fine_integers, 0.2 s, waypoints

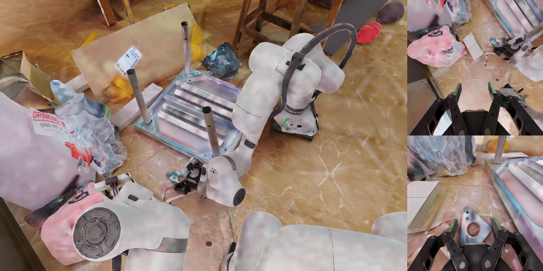R 376 132 23, 83 -17 -54, -20 -98 0, 86. L 339 419 338, 21 -20 -96, -67 -74 0, 68. Camera 100 490 1024, 22 -50 -84, -92 -40 0
37591,13173,2253,26599,-2771,14609,8560,33863,41888,33762,28014,-10809,4138,6850

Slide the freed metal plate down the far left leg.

37110,13181,1424,26523,-2946,14445,8556,33869,41975,33803,28017,-10898,4143,6926
